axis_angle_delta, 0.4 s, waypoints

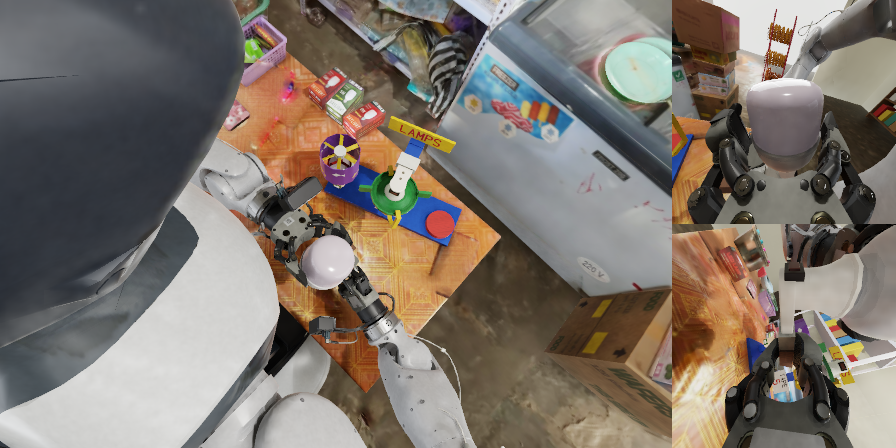R 229 -82 177, 17 98 11, 28 -15 95, 20. L 197 -96 303, 3 -99 10, -96 0 28, 95. Camera 128 -177 925, 20 19 -96, 71 -71 1

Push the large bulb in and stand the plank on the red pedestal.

right gripper: 0.0
left position: -0.1 0.1 -0.2; rotation: 0.98 -0.14 -0.12 0.2; gripper: 8.8
